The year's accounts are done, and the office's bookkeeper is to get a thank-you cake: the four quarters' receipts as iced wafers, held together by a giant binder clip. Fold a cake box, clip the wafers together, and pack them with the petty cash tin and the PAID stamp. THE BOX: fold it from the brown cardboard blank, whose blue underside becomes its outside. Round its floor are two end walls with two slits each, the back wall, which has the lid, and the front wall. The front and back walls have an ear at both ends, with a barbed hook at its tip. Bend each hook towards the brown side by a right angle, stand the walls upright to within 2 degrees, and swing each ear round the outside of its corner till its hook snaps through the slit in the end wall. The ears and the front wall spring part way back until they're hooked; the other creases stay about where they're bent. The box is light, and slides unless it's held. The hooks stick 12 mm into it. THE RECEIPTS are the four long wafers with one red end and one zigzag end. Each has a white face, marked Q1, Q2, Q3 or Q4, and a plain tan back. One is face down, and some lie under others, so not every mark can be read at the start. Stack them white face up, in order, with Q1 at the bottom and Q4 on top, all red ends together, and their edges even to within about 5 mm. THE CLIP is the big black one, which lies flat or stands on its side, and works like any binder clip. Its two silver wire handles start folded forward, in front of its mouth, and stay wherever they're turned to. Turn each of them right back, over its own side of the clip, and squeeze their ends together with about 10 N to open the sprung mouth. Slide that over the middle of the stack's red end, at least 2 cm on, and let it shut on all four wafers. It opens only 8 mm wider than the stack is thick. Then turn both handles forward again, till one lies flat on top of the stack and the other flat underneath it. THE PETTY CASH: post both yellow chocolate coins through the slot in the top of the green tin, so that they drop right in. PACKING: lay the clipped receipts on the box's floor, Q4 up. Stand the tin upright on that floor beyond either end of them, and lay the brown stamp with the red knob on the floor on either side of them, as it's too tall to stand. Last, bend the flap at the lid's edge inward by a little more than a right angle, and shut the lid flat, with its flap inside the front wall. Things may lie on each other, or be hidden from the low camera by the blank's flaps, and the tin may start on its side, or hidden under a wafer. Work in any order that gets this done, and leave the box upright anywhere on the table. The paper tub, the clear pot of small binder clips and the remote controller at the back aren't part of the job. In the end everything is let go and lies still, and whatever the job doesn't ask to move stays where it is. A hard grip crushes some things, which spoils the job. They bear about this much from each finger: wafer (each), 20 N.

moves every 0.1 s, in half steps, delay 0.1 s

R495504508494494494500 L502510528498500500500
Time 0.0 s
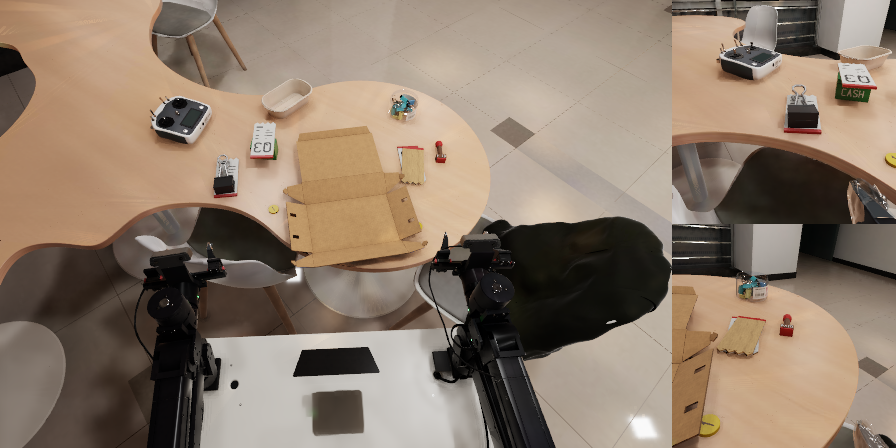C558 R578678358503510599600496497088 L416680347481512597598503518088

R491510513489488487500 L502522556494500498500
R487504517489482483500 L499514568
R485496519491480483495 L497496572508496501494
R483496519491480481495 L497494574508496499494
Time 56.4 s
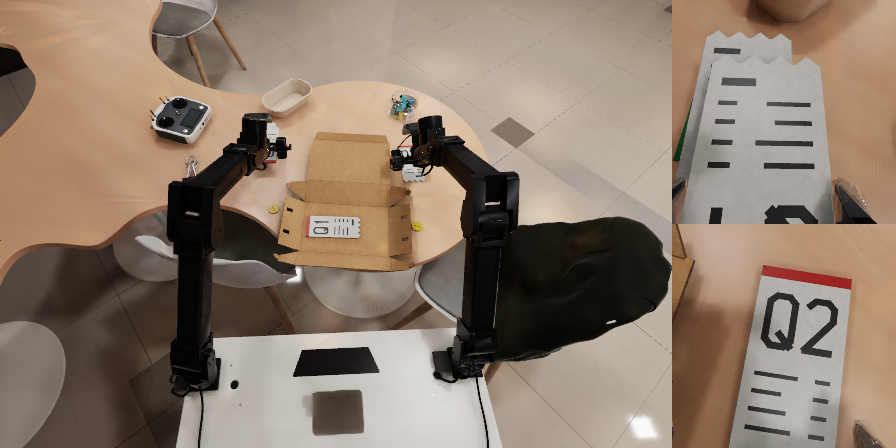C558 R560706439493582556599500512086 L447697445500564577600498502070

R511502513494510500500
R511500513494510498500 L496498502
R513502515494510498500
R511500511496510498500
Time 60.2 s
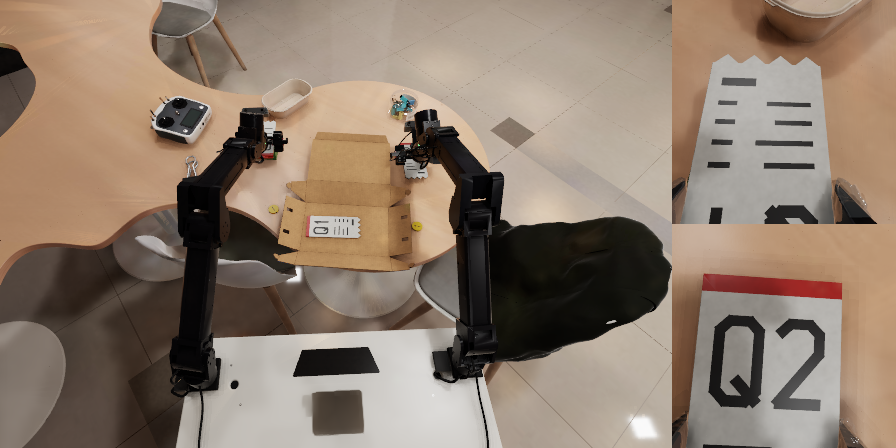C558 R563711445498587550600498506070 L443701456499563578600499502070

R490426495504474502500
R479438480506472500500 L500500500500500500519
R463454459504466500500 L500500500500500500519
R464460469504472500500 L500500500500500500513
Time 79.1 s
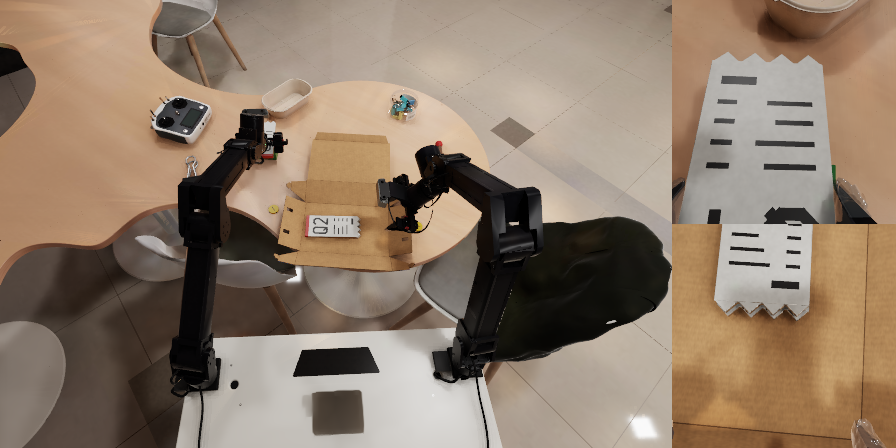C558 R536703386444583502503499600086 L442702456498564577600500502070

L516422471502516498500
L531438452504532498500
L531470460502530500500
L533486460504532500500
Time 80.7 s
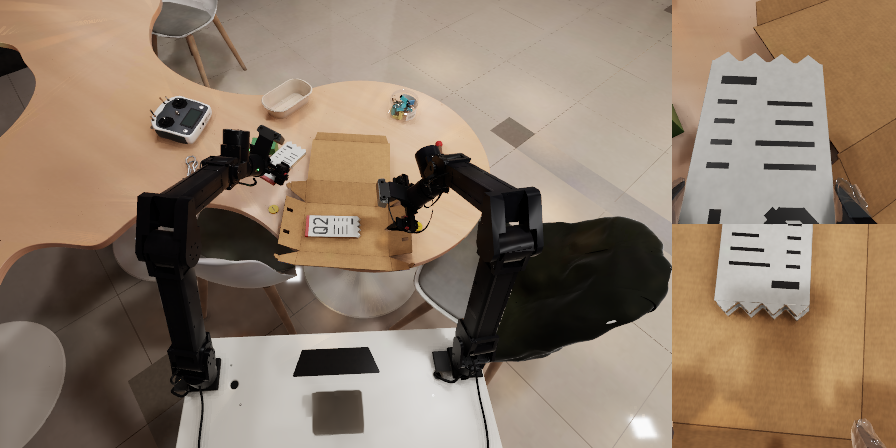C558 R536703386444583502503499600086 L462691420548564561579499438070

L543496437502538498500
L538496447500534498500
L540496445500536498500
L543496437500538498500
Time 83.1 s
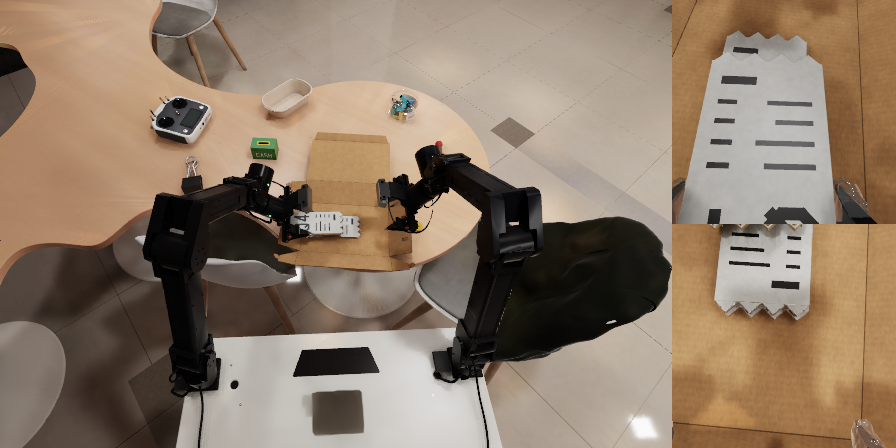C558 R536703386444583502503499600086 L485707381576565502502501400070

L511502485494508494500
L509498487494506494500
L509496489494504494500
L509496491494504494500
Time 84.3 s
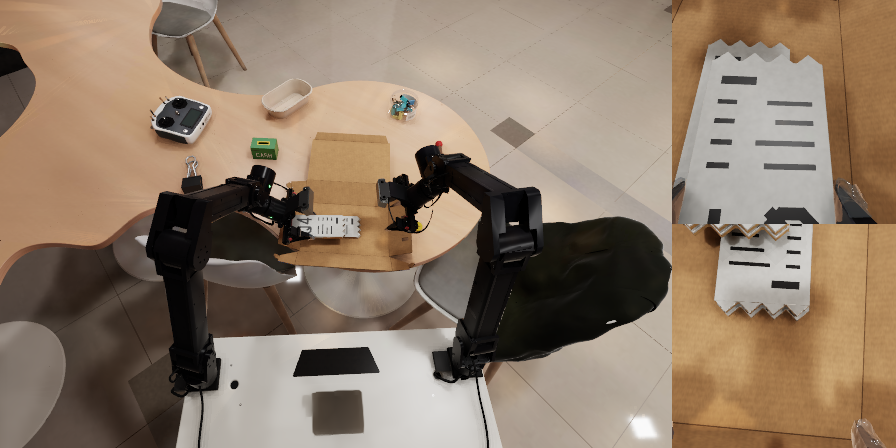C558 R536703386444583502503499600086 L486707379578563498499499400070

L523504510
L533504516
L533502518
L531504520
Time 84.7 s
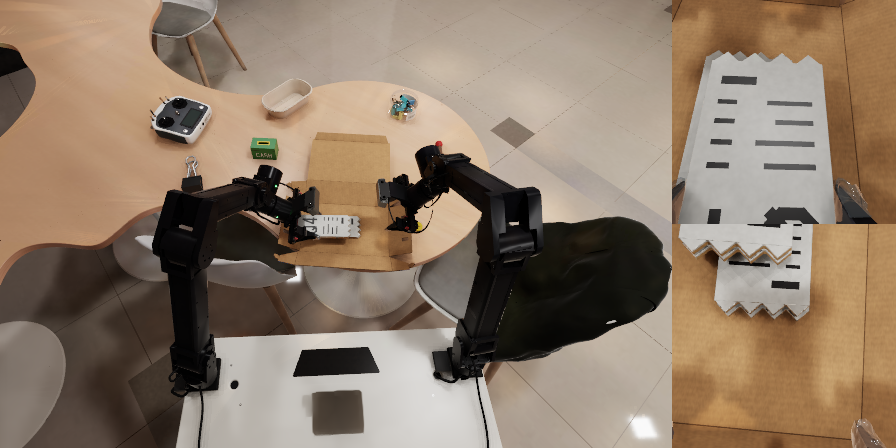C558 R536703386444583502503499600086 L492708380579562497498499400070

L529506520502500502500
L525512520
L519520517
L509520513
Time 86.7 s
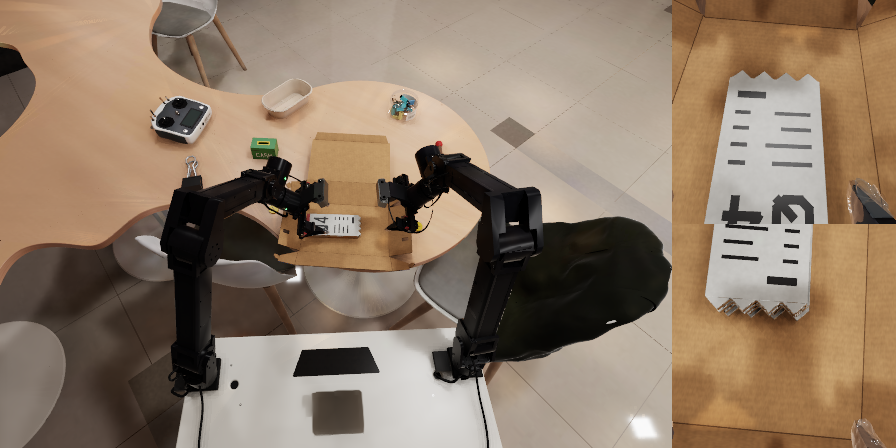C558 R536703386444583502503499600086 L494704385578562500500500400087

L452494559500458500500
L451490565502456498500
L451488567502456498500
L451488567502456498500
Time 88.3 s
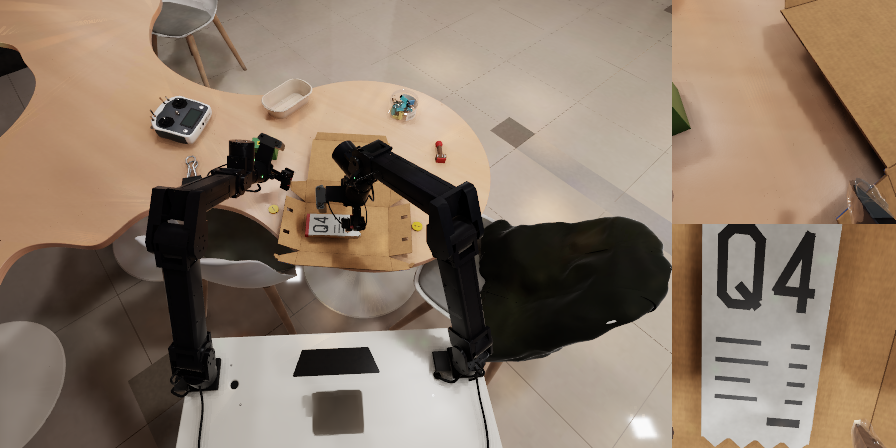C558 R506704385488599500500500600086 L457701430536561571589501455087

R472502496500504472500 L463492543504470498500
R502500496501504484500 L465494536502474498500
R516496505503504492500 L467494538502474498500
R512496507502504496500 L465492540502472500500
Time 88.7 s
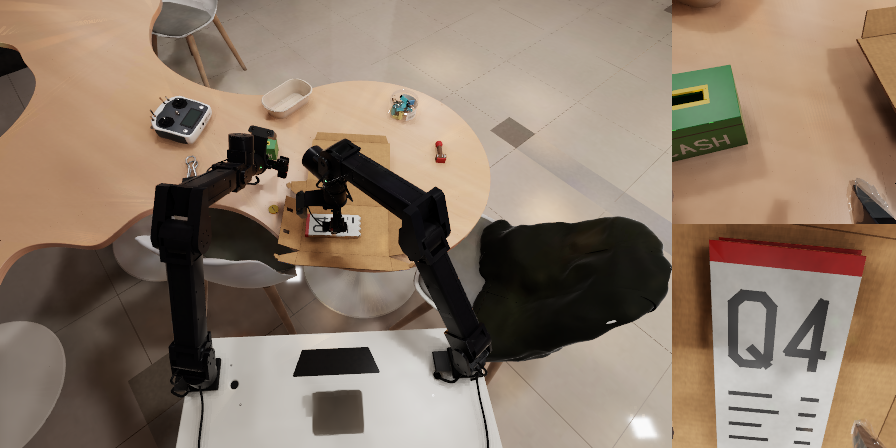C558 R501704383499600500501500600086 L451700438524560577596500471087

R508496505 L474496524500480500500
R504498502 L478498521500484500500
R504498502 L480498521502484500500
L476496520502484500500
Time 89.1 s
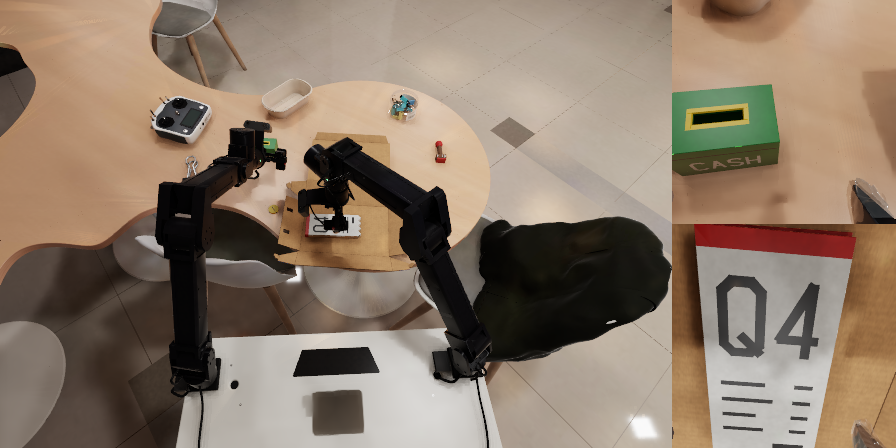C558 R502704384500600500502500600086 L447700442515560579598500481087

L481496519502486500500
L483494517502488500500
L483496515502488500500
L483496515502488502500
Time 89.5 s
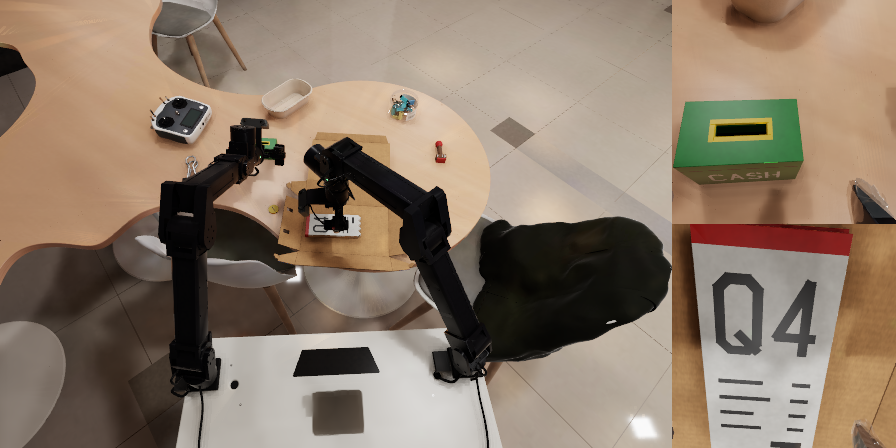C558 R502704384500600500502500600086 L445700445510559580599499488087

L483496515502488502500
L487496511500492500500
L492498505
L494498504
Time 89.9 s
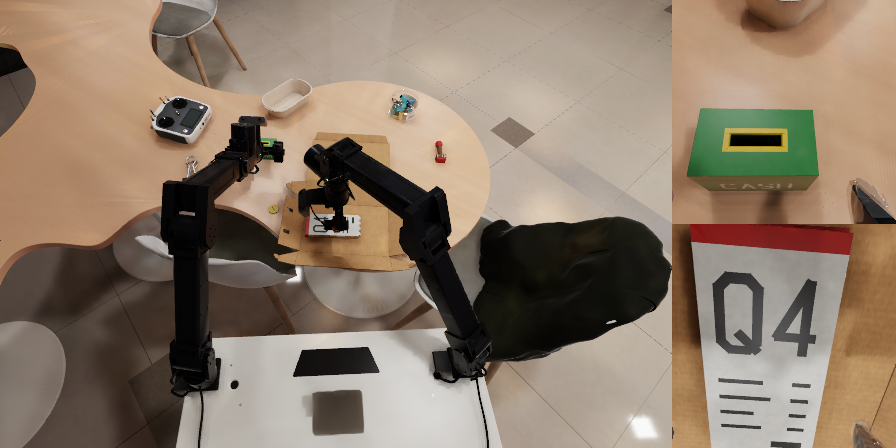C558 R502704384500600500502500600086 L443700446507560580600499492087

L496498504
L498496504
L498496504
L498498502
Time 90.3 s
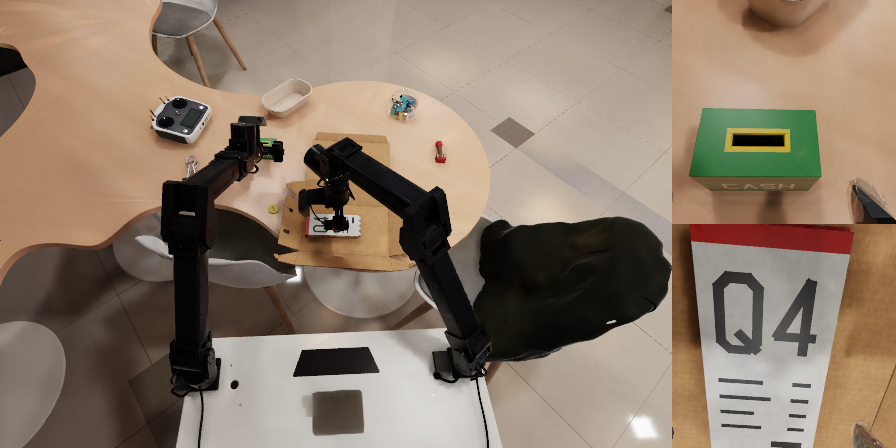C558 R502704384500600500502500600086 L443699447507560580600499492087

hold
hold
hold
hold
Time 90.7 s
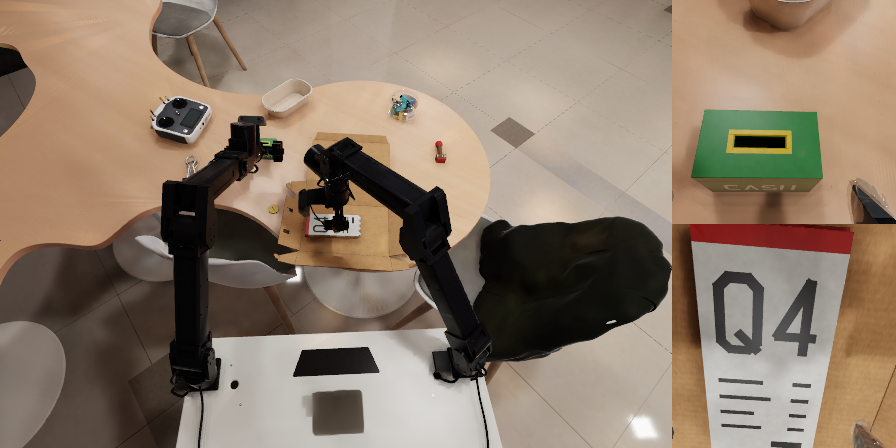C558 R502704384500600500502500600086 L443699447506560580600499493087

hold
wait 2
R494516500
R488532499
R482544501
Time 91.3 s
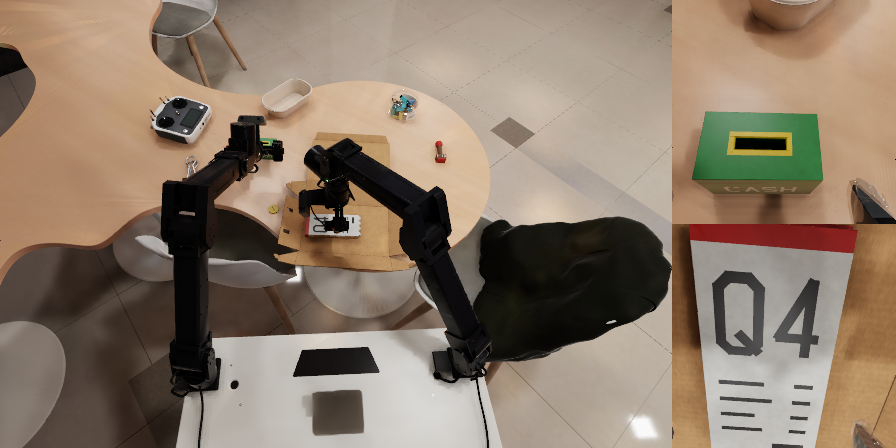C558 R502706384501600500502500600086 L443699447506559580600499493087

R480550501502502500500
R486554501
R490554503
R494536504
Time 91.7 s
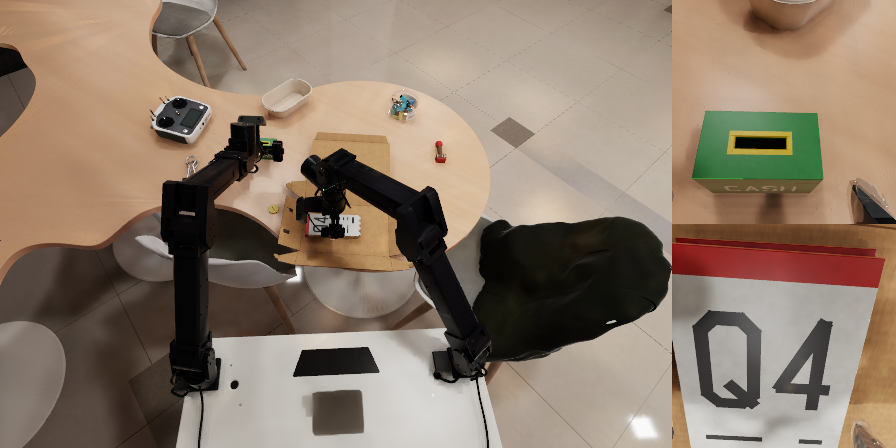C558 R500714383501600501503499600086 L443699447506559580600499493087

R496520504
R496508502
R498508502
R498508502500500500494
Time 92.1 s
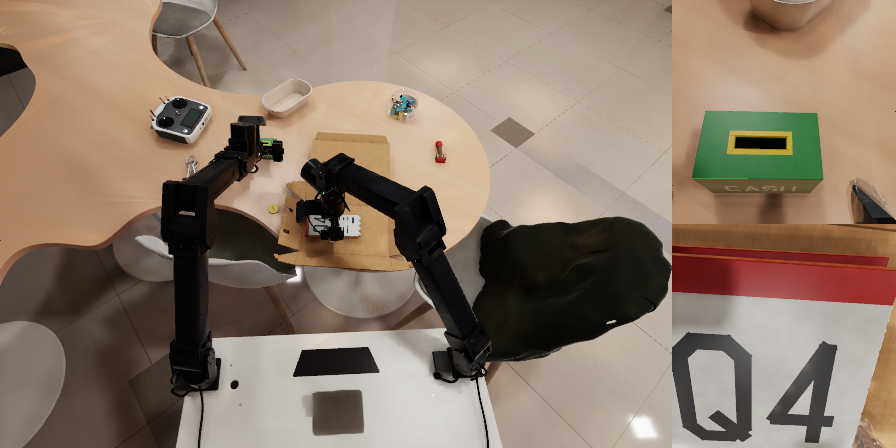C558 R500716384501600501503499600086 L443699447506559580600499493087

R498508502500500500494
R498506500500500500488
R500504500500500500488
R500502500500500500488
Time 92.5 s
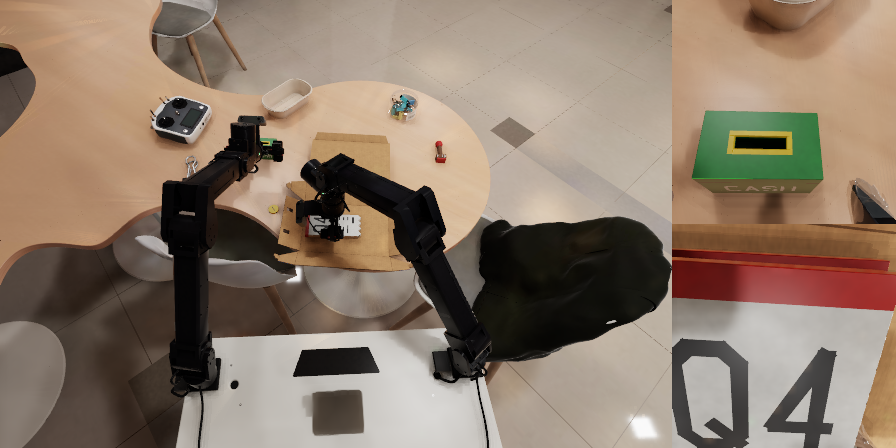C558 R500716384500600501503499600073 L443699447506559580600499493087

R500502498500500500488
R500502496498500500488
R500500498498500500494
R500500498498500500494
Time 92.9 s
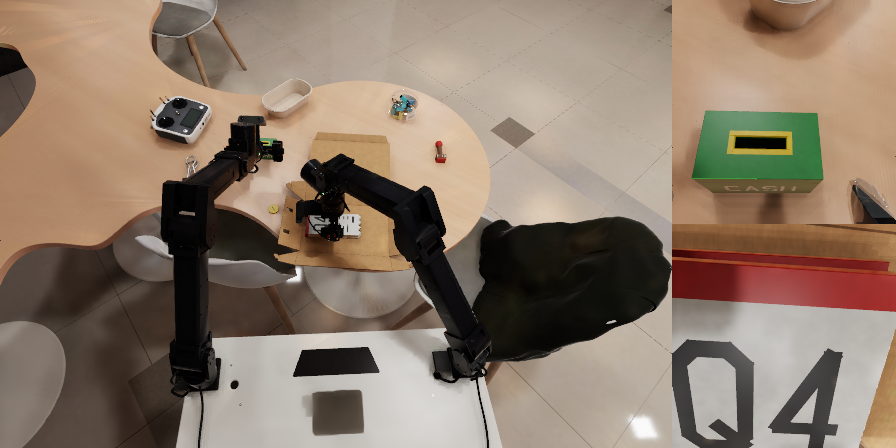C558 R500716384501600502503498600070 L443699447506559580600499493087

R500494496498500500494
R500486496498500500504
R500480498
R498474500
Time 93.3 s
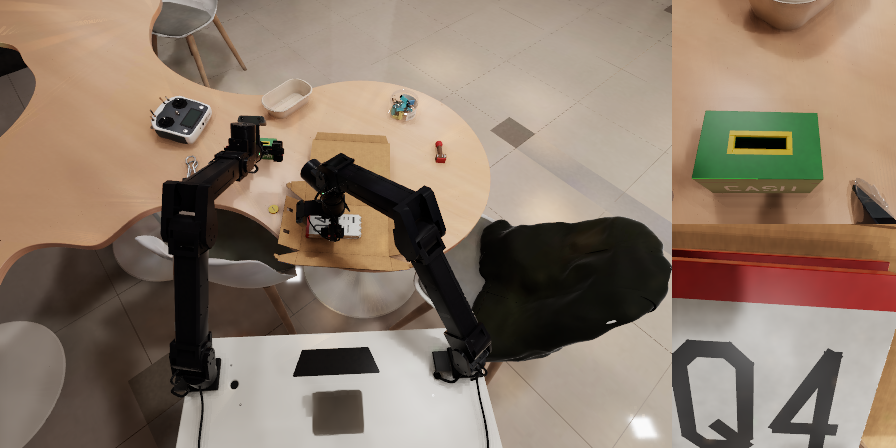C558 R500715383502600500503500600070 L443699447506559580600499493087

R496480502
R496486502
R496488504502540502500
R496490504502580504500
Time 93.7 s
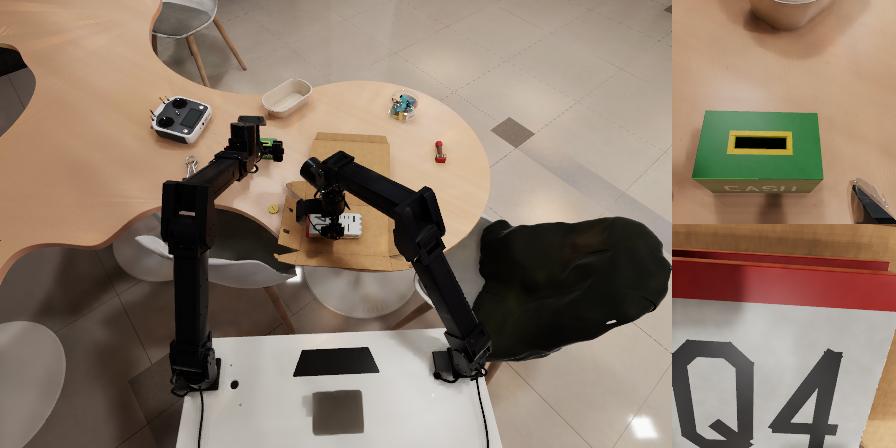C558 R500714383502600500510500600070 L443699447506559580600499493087

R496492504502604504500
R496494504502612504500
R498492506502614504500
R498492506502616504500
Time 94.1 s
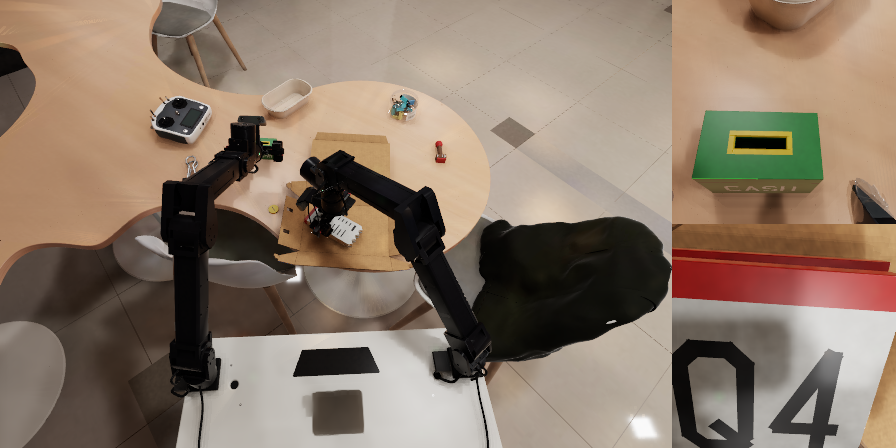C558 R500714383502600500569499573070 L443699447506559580600499493087

R498492506502616502500
R498492506502616502500
R498492506502614502500
R498492506504614502500
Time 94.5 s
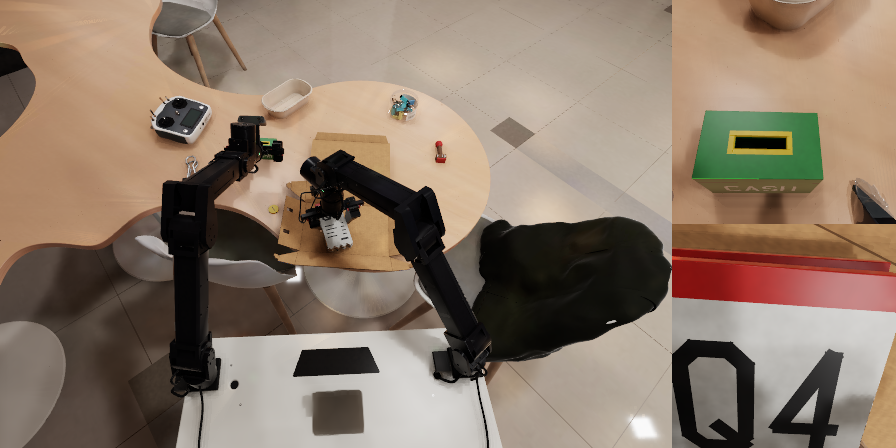C558 R500714382502600499599498511070 L443699447506559580600499493087

R500492506504614502500 L499510514
R499492508504616502500 L500522530
R499490508504614502500 L500532534500498502500
R497488508504602502500 L498530528
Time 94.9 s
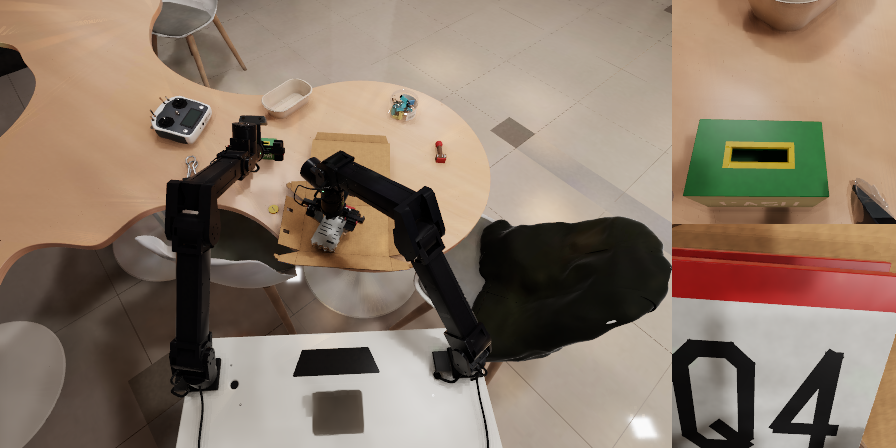C558 R499714381502600498583497444070 L443703451506559580600500493087

R499488508504576502500 L499520520
R499492508504540502500 L501516512
R499496508504516502500 L499514508
R499496510506504502500 L500514506
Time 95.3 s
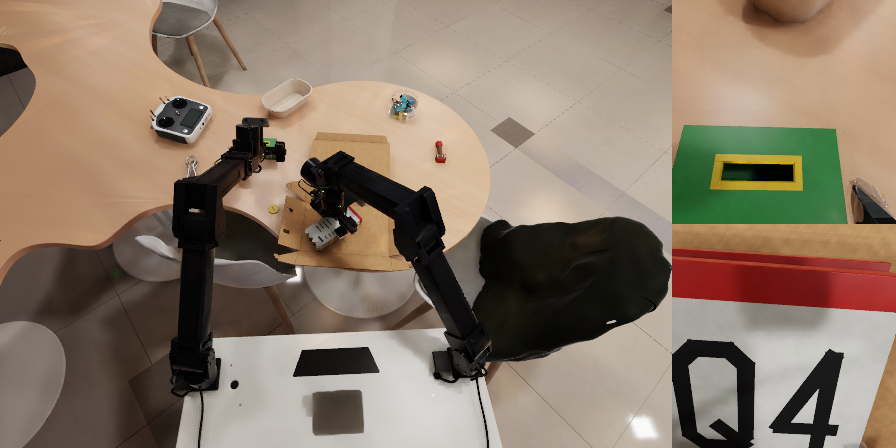C558 R499715381502600497561496421070 L443708453505560580600500494087

R499494510 L500510506
R499492510 L499508508
R499490510 L500504506
R499494508 L500498504
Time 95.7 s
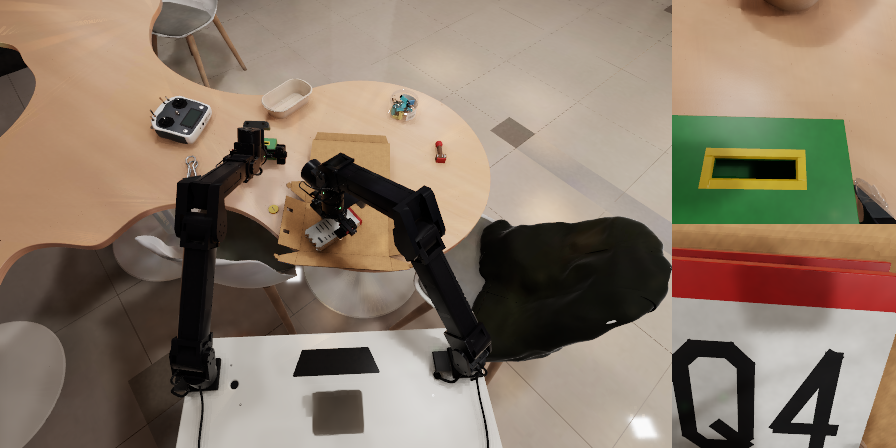C558 R499716381502600497560497420070 L443711454505560580600500494087

R499500510 L498492504
R499500510 L498494504
R499498510 L500494504
R499498510 L500492504
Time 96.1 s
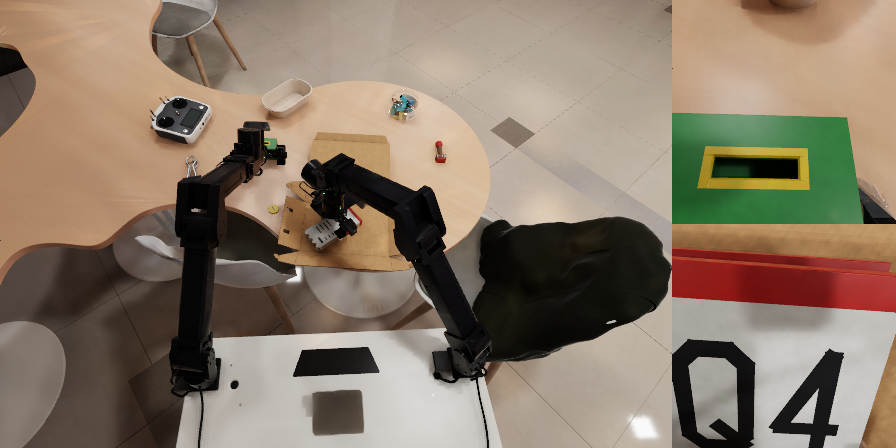C558 R499716381501600498560497420070 L443711454505560580600500494087

R499498510504500500518 L500496502502500500494
R499498510504500500518 L500498500502500500494
R501498508504500498512 L500500500500500500488
R502498504 L500502498500500500488
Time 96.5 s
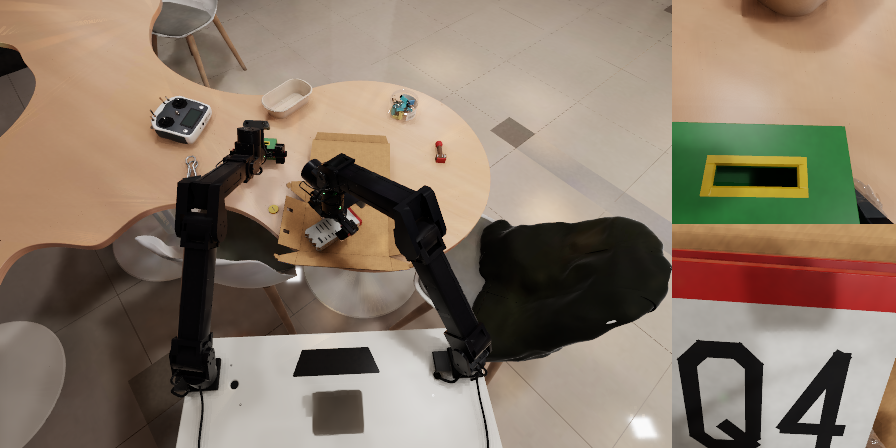C558 R499716382501600499560499420086 L443710454505559581600500494078

L500500498500500500488
L500500498500500500488
L500500498498500500494
L500500498498500500494
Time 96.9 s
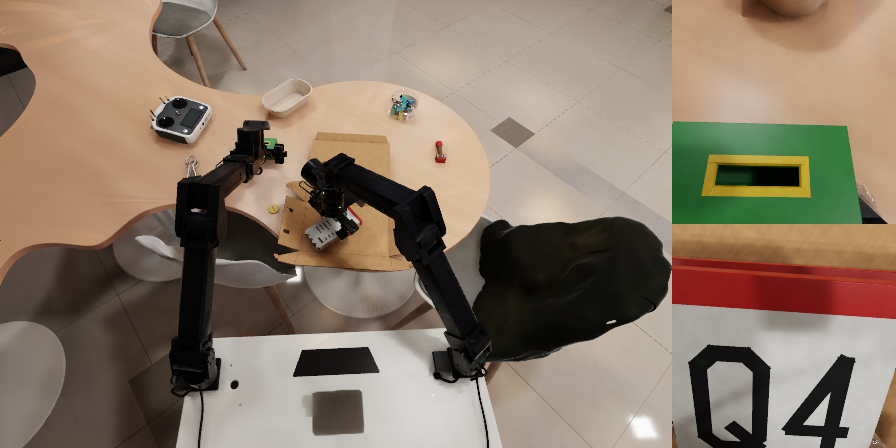C558 R499716383501600500560499420086 L443710454505559581600500494078

L500502498498500500494
L500502498498500500504
hold
hold
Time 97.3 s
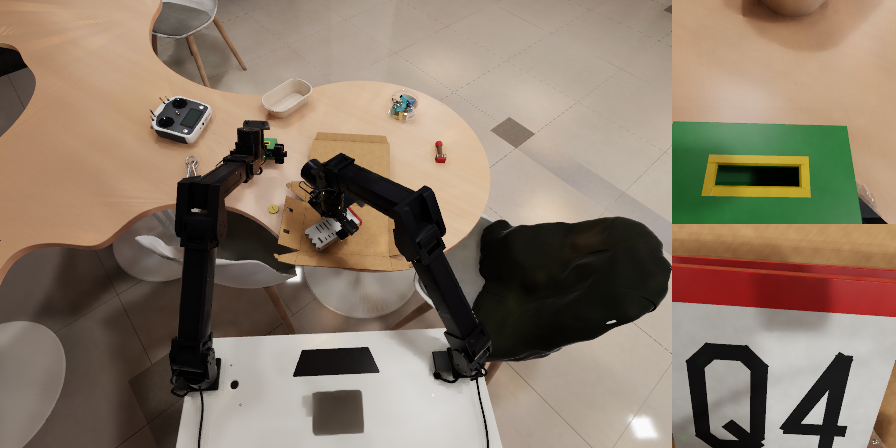C558 R499716383502600500560499420086 L443710454505559581600500494078

hold
hold
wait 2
R502454498 L500454498
R502410498 L500410498500502500500
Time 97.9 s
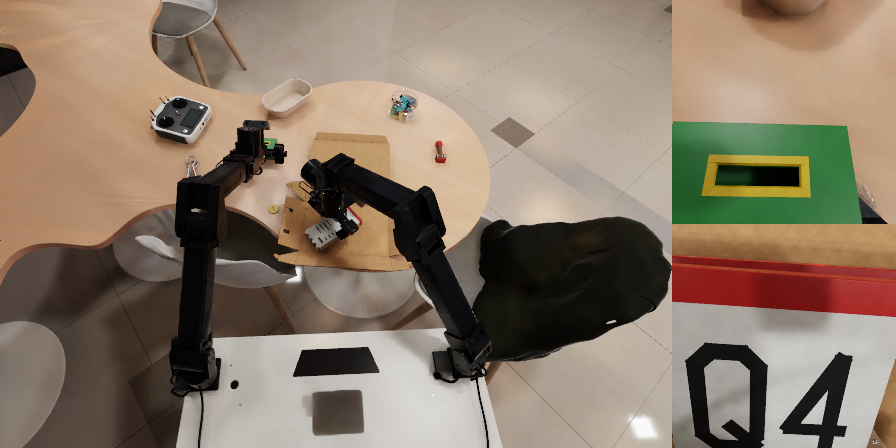C558 R499714383502600500560499420086 L442710454505561579600500494078

R508418497504492502500 L506386498504514500500
R517450493510482501500 L512380503510524499500
R520474495512474501500 L514400499508530501500
R522480504518472503494 L533430482506532500500
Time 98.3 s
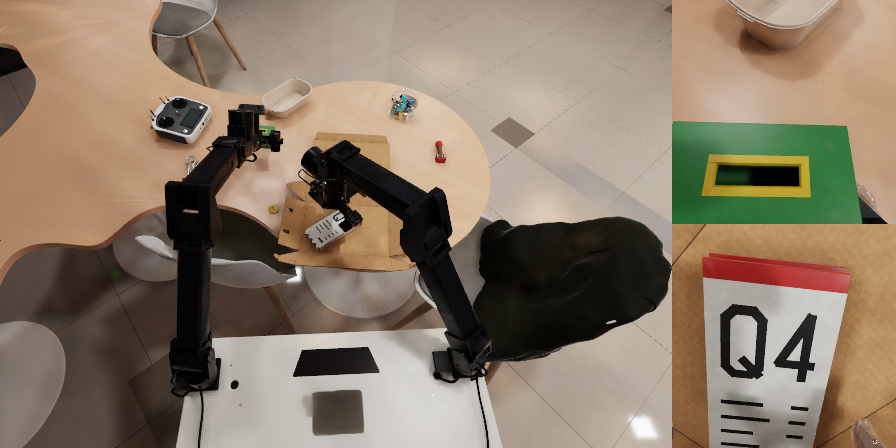C558 R501704382502600503567501425086 L443692452512561578599500485078

R526484508520472505494 L554446468506532500500
R527488510520474505495 L563454462508532501500
R527490512520474505494 L571466459508534499500
R527492510520472505495 L573476459508534499500
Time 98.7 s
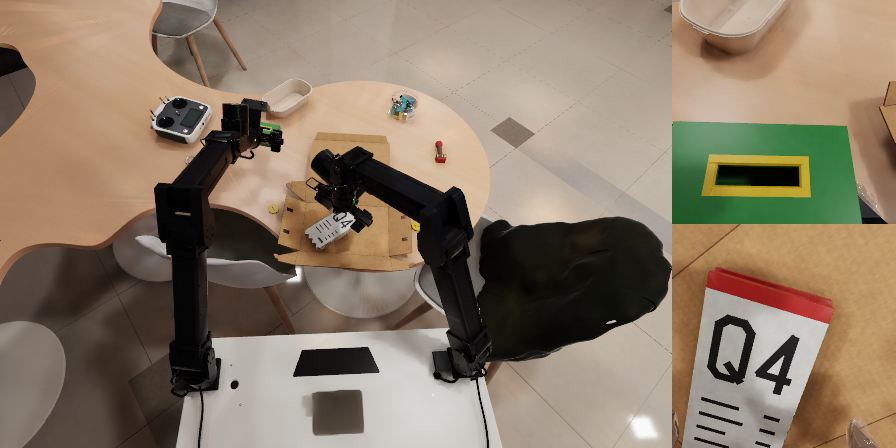C558 R507702381498599512578509437079 L451687444526563573594499467078

R527492510520472505500 L571480461510532499500
R515492509514480503500 L550478479510522499500
R515490511514482503495 L550474479512524499500
R522494508516478503495 L556476470512526499500
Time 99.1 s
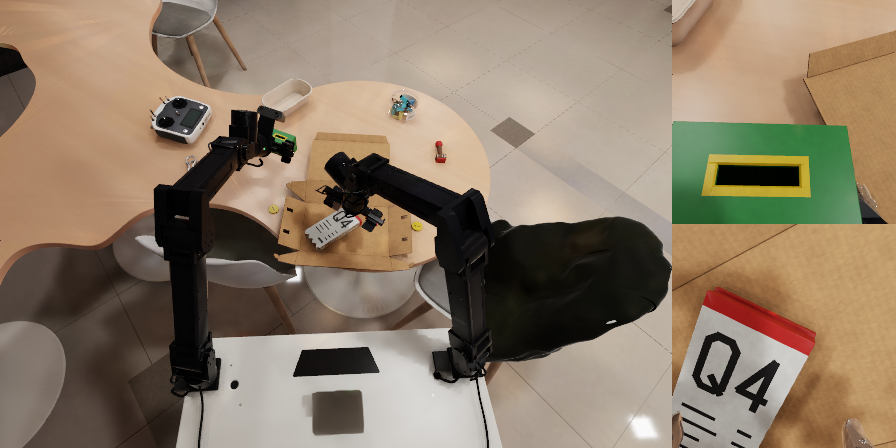C558 R511702382495598520585515450075 L462687437538563568588498453078

R528492506518474505500 L567476461510532499500
R515492511516482505500 L550476479510522497500
R513492509516480505495 L554478476510524497500
R518494505516476505495 L559482466508526499500
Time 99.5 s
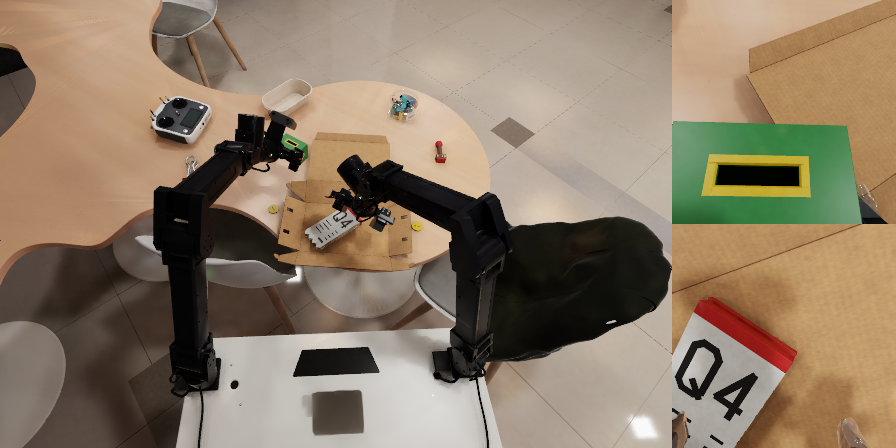C558 R516702382491596526590519462071 L471687430547562562581498441078

R524492506518474505500 L567480459510532497500
R513490509514482505500 L552480474510524497500
R511492509514480507500 L552482474508524497500
R516494505516476507500 L558482468508526497500
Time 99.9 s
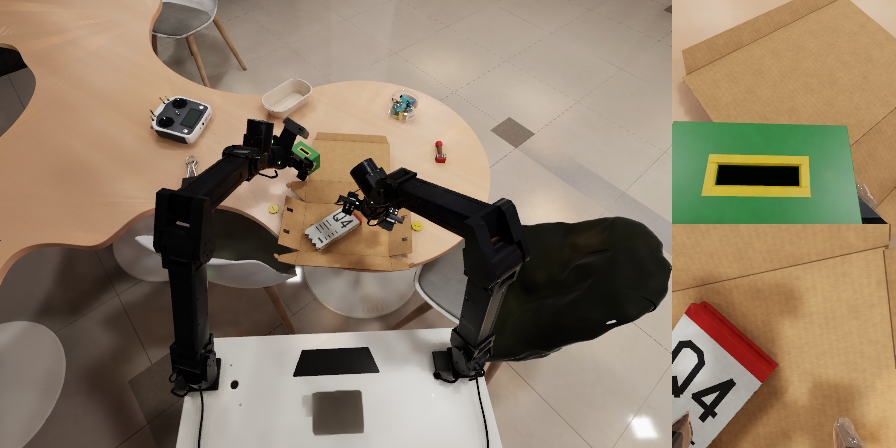C558 R521702382486594532594523474068 L480687423556562555571498430078

R524492506518472507500 L567482457508532497500
R512490507514480505500 L552482470508524497500
R510490507514480505494 L552482468506524496500
R514494505516476505494 L559484462506528496500
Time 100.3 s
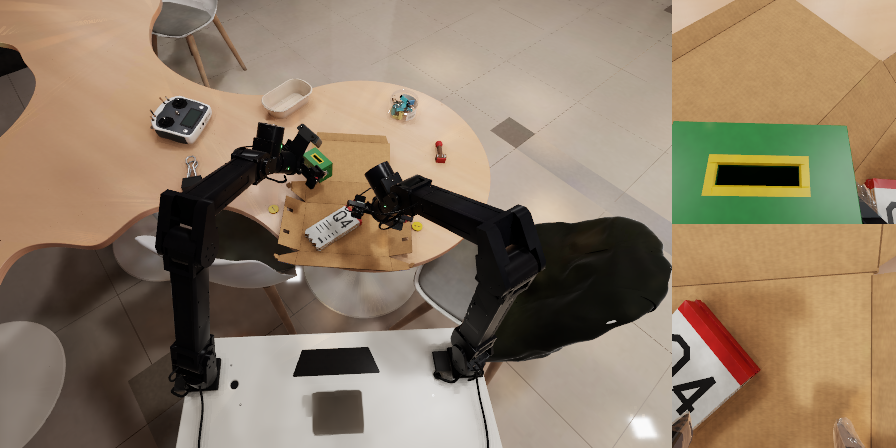C558 R525702382481591536596525488066 L489686416563562547561498421078

R522492506518472507494 L568486453506532496500
R512490507514480507500 L552486468506524496500
R510490507516478507494 L553486466506524494500
R514492505518476505500 L557486462508528495500
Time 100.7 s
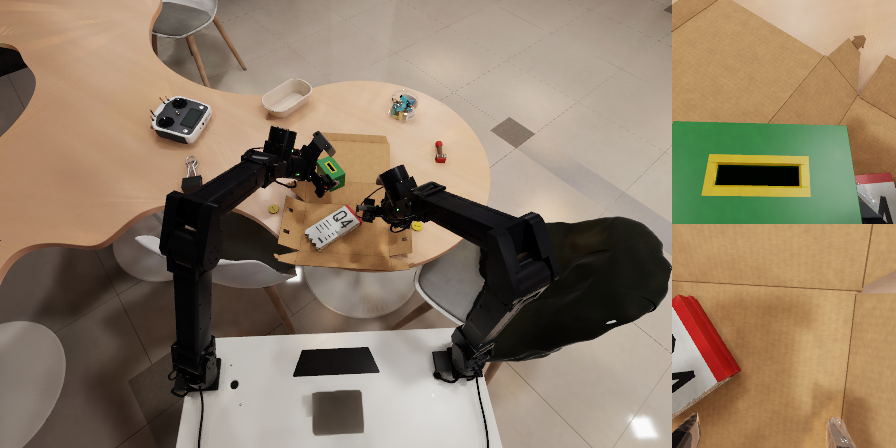C558 R530702382475588540596527501059 L498687408569562537549498413078

R522492506520472505500 L565486455506532494500
R512490507514480505500 L553486466506524494500
R510490505514478507500 L552498468506524494500
R514492503516474507500 L555510466506528496500
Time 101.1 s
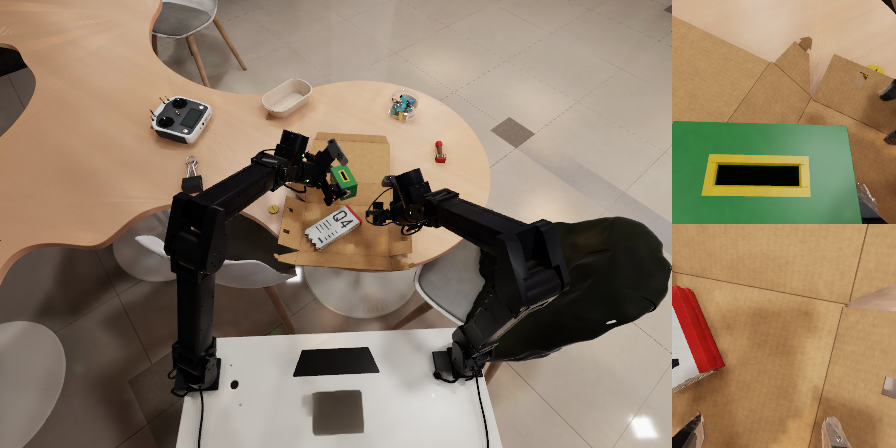C558 R534702383469585542595528514057 L507686401574561527536498407078

R522490504520470505500 L563522458504532496500
R510490505516478505500 L548512469504524494500
R510488505516478505494 L546516473505524492500
R516490503518474507494 L548526471507528492500
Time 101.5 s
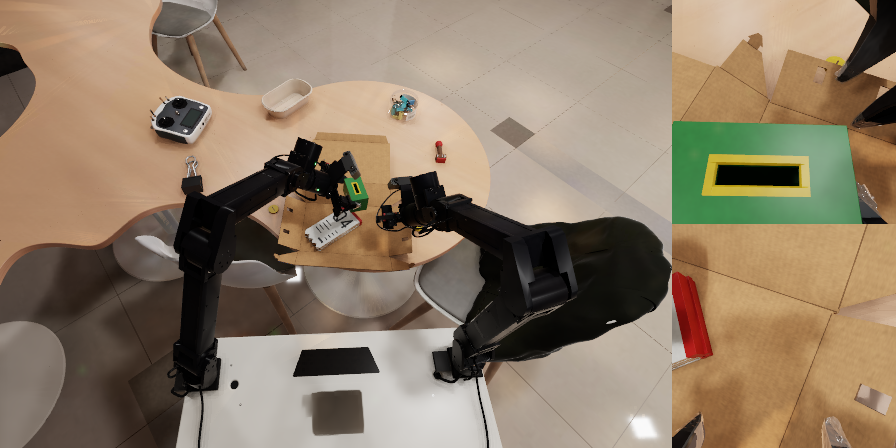C558 R539702383462582544592528528054 L515691394577561516522498402078

R522490504520472507494 L555544466504532494500
R510490503516478505500 L544524475504524494500
R508490503516478505494 L544520475505526492500
R514490501518474505495 L548526473507528492500
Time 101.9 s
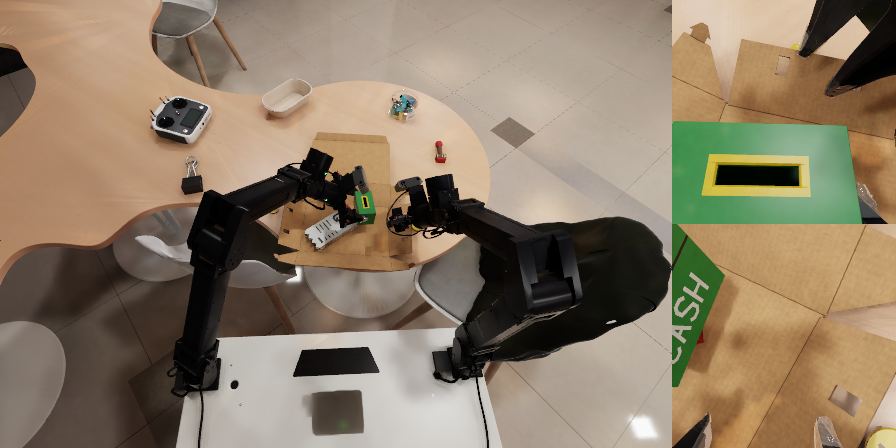C558 R543702383455578544587527541047 L522699389579562505508498400078

R522490502520470507500 L553542464504532494500
R510490503516478505500 L540528469502526494500
R514492501520472505500 L523502486503516492500
R526496500524464508500 L510494497503506492500
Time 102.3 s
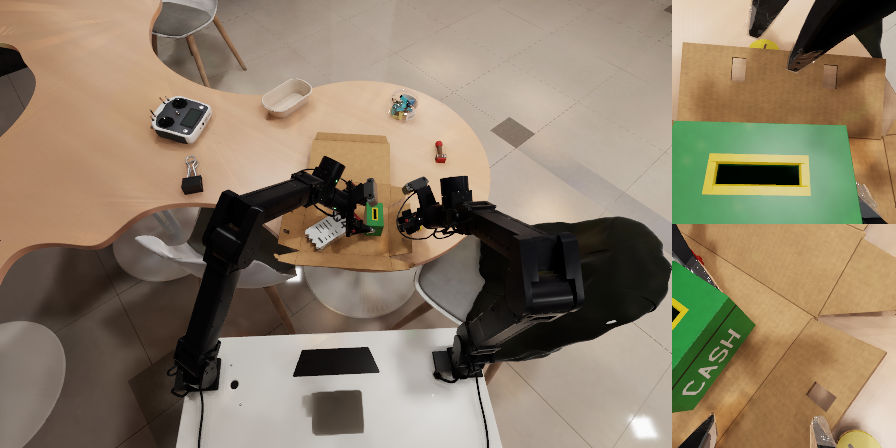C558 R548702383448573544581524554045 L527706384578562494495498400078

R538500499528458508500 L510490501503504492500
R536500497528454508500 L510490501503504492500
R532502494528452508500 L508490501503504492500
R532504496529452508500 L508492503502504494500
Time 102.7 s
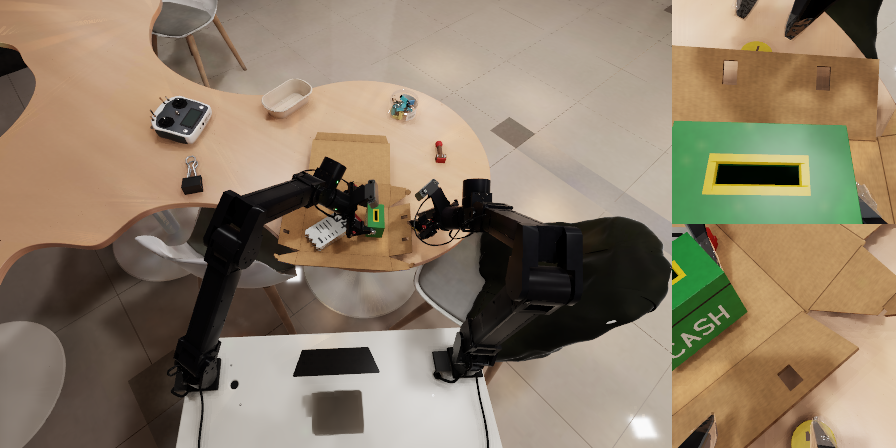C558 R557704383436566540565518574045 L528705384580560494494498400078

R527506494528456508500 L506494502
R521504493526462508500
R515502493522468508500
R504496496516478507500
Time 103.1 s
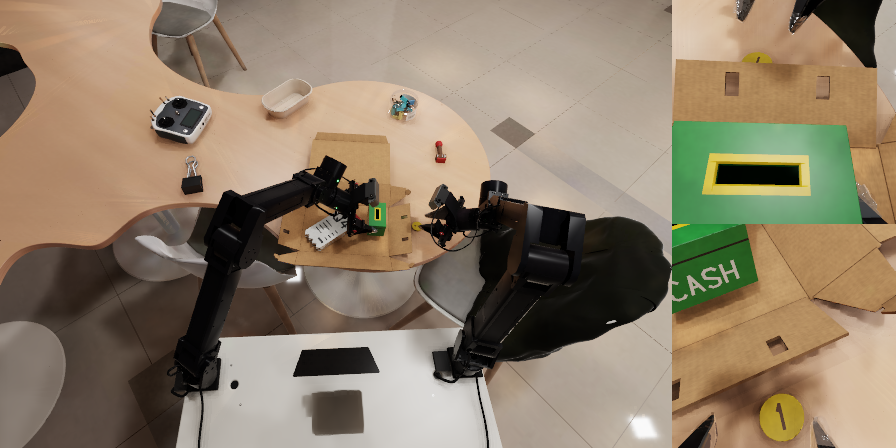C558 R563707383427561533547509588045 L529704384580559494493499400078

R502496496513482509500
R504496498511484509500
R508498499511484509500
R506496498511486509500
